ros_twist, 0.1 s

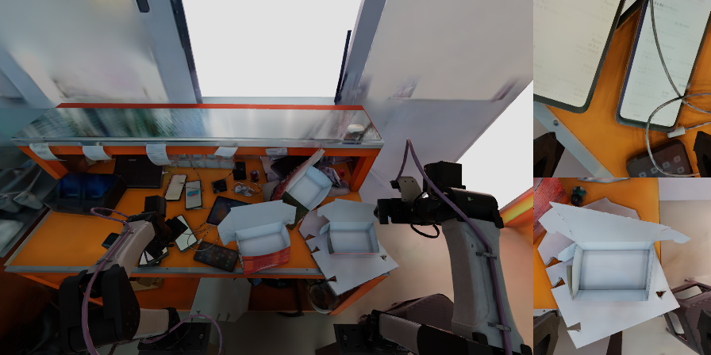R 274 -354 311, 50 0 -87, 0 -100 0, 90. L 282 384 101, 25 13 -96, 80 -59 13, 89. Camera -74 18 846, 67 1 -74, 1 -100 0

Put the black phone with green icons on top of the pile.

right_twist: {linear: {x: 0.000, y: 0.000, z: 0.000}, angular: {x: 0.00, y: 0.00, z: 0.00}}
right_gripper: {position: 0.090}
left_twist: {linear: {x: -0.017, y: -0.102, z: -0.010}, angular: {x: -0.54, y: 0.32, z: 0.31}}
left_gripper: {position: 0.090}
